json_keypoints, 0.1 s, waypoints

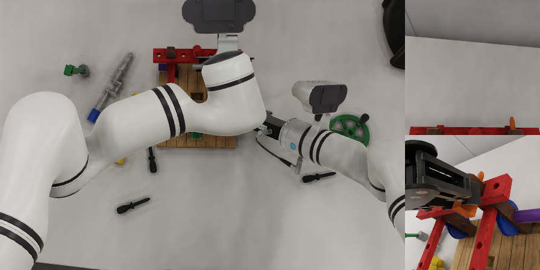R 440 -7 28, 41 72 -55, 34 -69 -64, 0. L 492 14 125, 48 4 -88, 9 -100 0, 21. Camera 105 10 1018, 27 3 -96, 10 -99 0
{"right": {"points": [390.3, -93.9, 94.1, 436.6, -0.3, 34.2, 443.5, -14.0, 21.4]}, "left": {"points": [435.3, 8.7, 230.7, 494.3, -6.8, 125.4, 490.6, 33.8, 125.2]}}

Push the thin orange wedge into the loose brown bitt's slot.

{"right": {"points": [386.4, -98.8, 105.3, 432.1, -5.7, 44.1, 439.0, -19.6, 31.4]}, "left": {"points": [430.9, 7.9, 246.0, 489.4, -7.3, 140.3, 485.6, 33.3, 140.3]}}
